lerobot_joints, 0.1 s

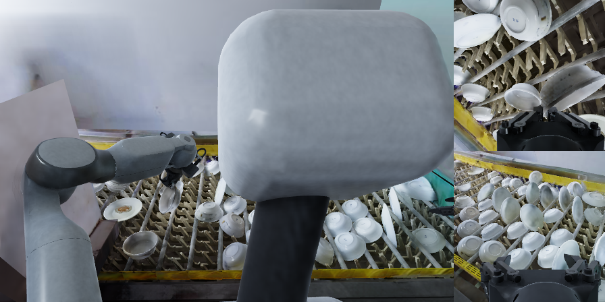R joints 8 -24 -28 84 62 -32 -68, 412 -577 264, 71 38 -59, 48 -88 1, 89. L joints 123 68 -82 -71 -4 13 58, 728 210 145, 55 20 -81, -73 59 -35, 8. Camera -171 43 727, 90 -5 -43, -5 -100 0
{"right_j1.pos": 8.4, "right_j2.pos": -23.8, "right_j3.pos": -28.1, "right_j4.pos": 83.9, "right_j5.pos": 62.0, "right_j6.pos": -31.6, "right_j7.pos": -67.6, "right_grip.pos": 100, "left_j1.pos": 123.4, "left_j2.pos": 67.8, "left_j3.pos": -81.6, "left_j4.pos": -70.8, "left_j5.pos": -4.3, "left_j6.pos": 13.4, "left_j7.pos": 57.6, "left_grip.pos": 9}

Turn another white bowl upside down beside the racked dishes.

{"right_j1.pos": 8.4, "right_j2.pos": -23.8, "right_j3.pos": -28.1, "right_j4.pos": 83.9, "right_j5.pos": 62.0, "right_j6.pos": -31.6, "right_j7.pos": -67.6, "right_grip.pos": 100, "left_j1.pos": 125.7, "left_j2.pos": 67.3, "left_j3.pos": -85.7, "left_j4.pos": -69.2, "left_j5.pos": -17.6, "left_j6.pos": 36.7, "left_j7.pos": 53.5, "left_grip.pos": 0}
